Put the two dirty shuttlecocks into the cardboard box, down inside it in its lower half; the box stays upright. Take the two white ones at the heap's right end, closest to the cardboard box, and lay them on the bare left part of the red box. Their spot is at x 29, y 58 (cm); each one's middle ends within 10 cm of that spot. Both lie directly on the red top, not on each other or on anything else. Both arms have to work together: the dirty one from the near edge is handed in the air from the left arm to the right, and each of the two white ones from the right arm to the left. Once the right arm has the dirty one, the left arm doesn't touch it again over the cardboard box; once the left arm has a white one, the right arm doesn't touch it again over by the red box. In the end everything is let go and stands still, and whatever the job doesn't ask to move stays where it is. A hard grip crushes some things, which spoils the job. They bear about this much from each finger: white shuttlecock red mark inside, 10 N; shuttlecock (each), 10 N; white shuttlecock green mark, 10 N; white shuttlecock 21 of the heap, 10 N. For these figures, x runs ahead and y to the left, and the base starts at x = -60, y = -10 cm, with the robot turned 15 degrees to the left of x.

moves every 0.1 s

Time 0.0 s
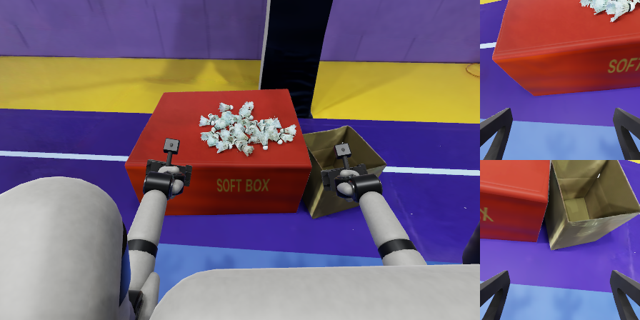C546 R584653389515567573597476502089e573599272 L440648390486563576598522500089e452599271

R500507500e500507500 L500507500e500507500 B500500501
R500515499e500514499 L500514500e500514501
R500520499e500520499 L500519501e500519501
R500522499e500522499 L500521501e500521501
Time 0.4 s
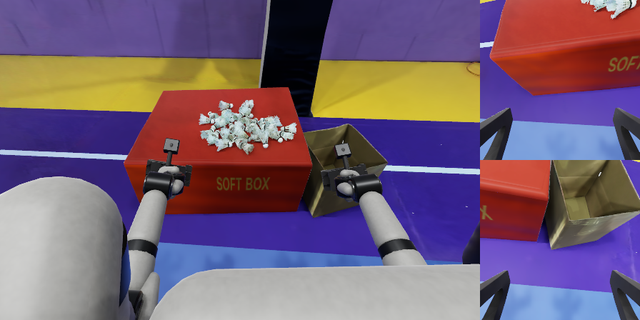C546 R590658387515567573597476502089e579603271 L445653388485563576598522500089e458603269

R500522499e500522500 L500522500e500521500
R500523499e500522500 L500522500e500521500
R500522500e500522500 L500521501e500521501
R500522500e500522500 L500521501e500522501
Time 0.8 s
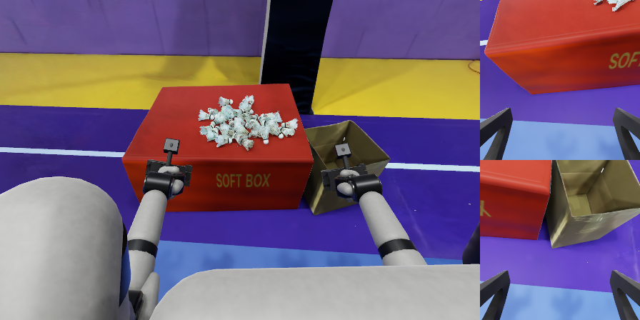C546 R586662380515567573597476502089e574607264 L441657382486563576598522500089e453607263

R500522500e500522500 L500522500e500522500
R499522499e500522499 L500522500e500522500
R499522499e499522499 L500522501e500521501
R500523499e499522500 L500522500e500521501
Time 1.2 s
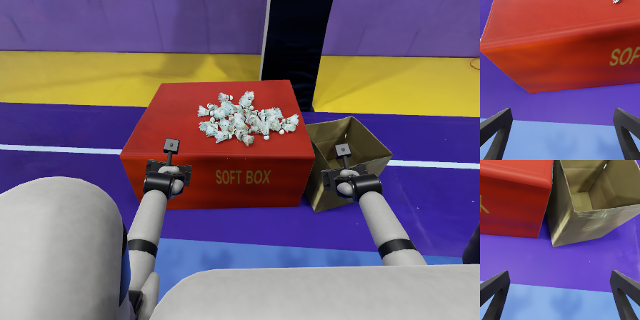C546 R588657385514567573597476504089e579603269 L443652384484563576597522502089e458602265

R500523500e500522500 L500521501e500521501
R500522500e500522500 L500521501e500522501
R500522499e500522500 L500521501e500522501
R500522499e500522499 L500521500e500522500
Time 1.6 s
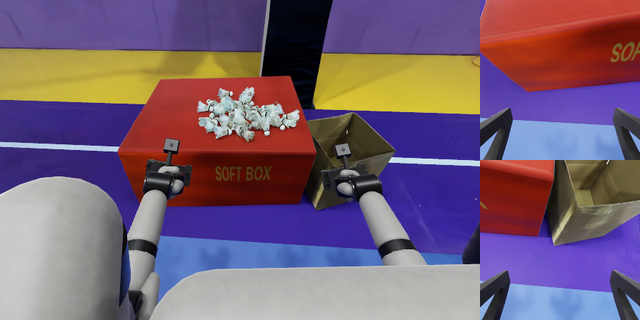C547 R585662384514567573597476503089e574607267 L440657384485563576598522501089e453607265

R500522500e500522500 L500521500e500521500
R500522500e500522500 L500522501e500521501
R500522500e500522500 L500522501e500521501
R500522499e500522499 L500522500e500522500
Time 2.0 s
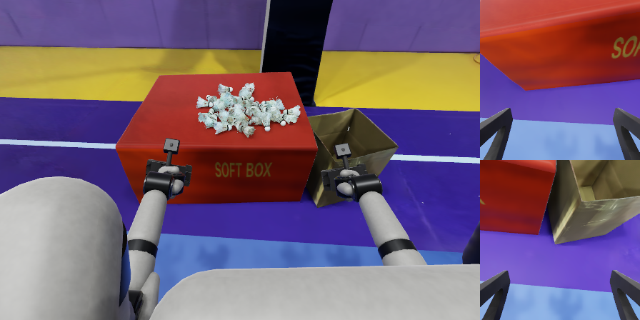C546 R585655382515567573597476501089e573601266 L440650385486563576598522499089e452600266

R500522499e500522499 L500521500e500522500
R500523499e500522500 L500521501e500521501
R500522500e500522500 L500522500e500521501
R500522500e500522500 L500522500e500522500
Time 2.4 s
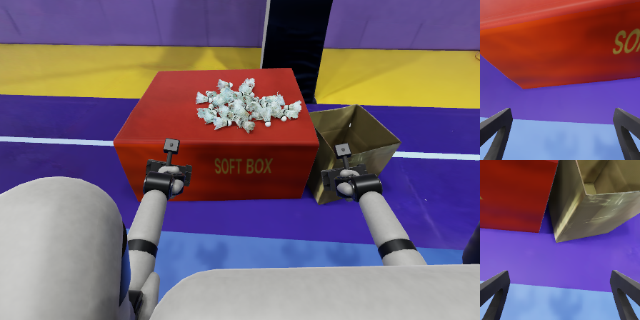C546 R584660385515567573597476502089e572605269 L439655387486563576598522500089e451605268

R500522500e500522500 L500522501e500522501
R500522500e500522500 L500522500e500522501
R500522499e500522500 L500521501e500521501
R500522499e500522499 L500522500e499521501
